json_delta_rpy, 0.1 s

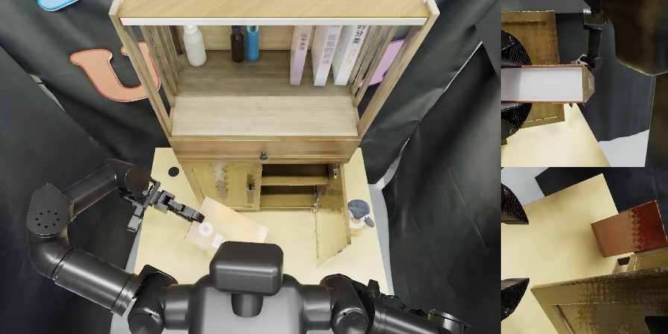R 95 -320 139, 37 81 -46, 84 -50 -20, 62. L 274 173 446, -35 -87 -36, 13 33 -93, 37. Camera -19 -11 1423, 45 1 -89, 1 -100 -1

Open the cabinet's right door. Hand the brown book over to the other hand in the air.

{"right": {"position": {"x": 2.6, "y": 27.5, "z": -5.5}, "rotation": {"roll": -3.6, "pitch": -3.3, "yaw": 1.9}}, "left": {"position": {"x": -0.9, "y": -1.5, "z": -0.6}, "grip": 0.00}}
